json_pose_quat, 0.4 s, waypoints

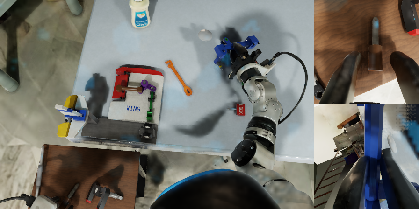R 421 -303 65, 97 -8 -23, -19 35 -92, 19. L 169 268 -15, 43 -48 -77, -74 -67 1, 32. Camera 111 33 661, 33 -11 -94, -32 -95 0
{"right": {"position": [0.421, -0.303, 0.065], "rotation": [0.491, -0.426, 0.659, -0.379], "gripper": 0.019}, "left": {"position": [0.169, 0.268, -0.015], "rotation": [0.142, 0.860, -0.379, 0.310], "gripper": 0.032}}

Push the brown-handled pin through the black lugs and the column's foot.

{"right": {"rotation": [0.491, -0.426, 0.658, -0.380], "gripper": 0.000}, "left": {"position": [0.171, 0.266, -0.016], "rotation": [0.144, 0.858, -0.381, 0.313], "gripper": 0.029}}
